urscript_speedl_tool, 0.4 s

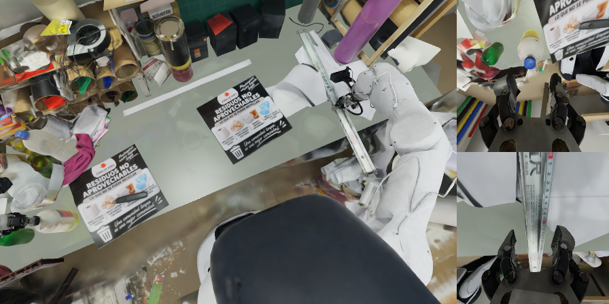R 488 960 464, -3 100 9, 95 0 32, 76. L -612 758 -14, 0 100 0, 99 0 14, 63. Camera 991, 0 97 26, 100 0 0

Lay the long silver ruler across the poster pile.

speedl(in_tool([-0.003, 0.000, 0.032, 0.00, -0.01, 0.01]), a=5) # right
rq_move(179) # right
speedl(in_tool([0.000, 0.000, 0.000, 0.00, 0.00, 0.00]), a=5) # left
rq_move(124) # left
